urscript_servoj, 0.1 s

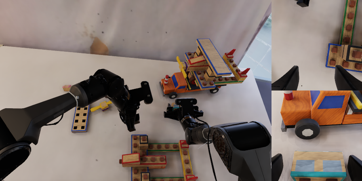R joints 21 125 -50 9 -40 -2, 476 -173 30, 85 16 -50, 18 -98 -1, 84. L joints -36 106 -86 -11 57 42, 328 11 160, 15 -29 -95, -96 -29 -6, 49. Camera 2 -36 733, 60 8 -79, 13 -99 0
servoj([0.3589, 2.1835, -0.8737, 0.1547, -0.7036, -0.0275]) # right
rq_move(40) # right
servoj([-0.6352, 1.8414, -1.5096, -0.1993, 1.0015, 0.7358]) # left
rq_move(130) # left

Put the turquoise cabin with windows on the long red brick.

servoj([0.3543, 2.1962, -0.8760, 0.1553, -0.6988, -0.0289]) # right
rq_move(37) # right
rq_move(129) # left
